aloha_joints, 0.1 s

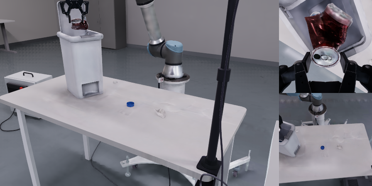R joints 105 -113 -51 -107 90 128, 651 33 405, 0 0 -100, -91 41 0, 60. Camera 993 1314 536, -45 -81 -38, -87 48 0
[1.829, -1.969, -0.886, -1.860, 1.566, 2.242, 0.70]

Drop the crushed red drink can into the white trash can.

[1.829, -1.972, -0.877, -1.867, 1.566, 2.242, 0.86]
